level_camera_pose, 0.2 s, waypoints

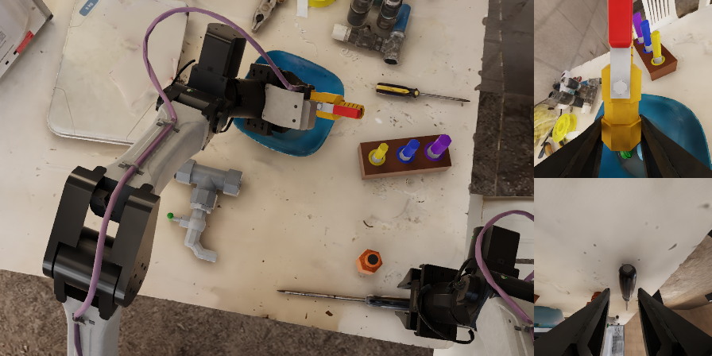R 214 959 39, -39 92 7, -14 1 -99, 36. L 59 896 345, 82 54 17, -12 45 -89, 40. Camera 990, 0 97 24, 100 0 0
R553740260461592507486501401036 L515724336582554517488545411040

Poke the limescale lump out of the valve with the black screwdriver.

R551743259460591506486500401036 L515724336582555517488545411000
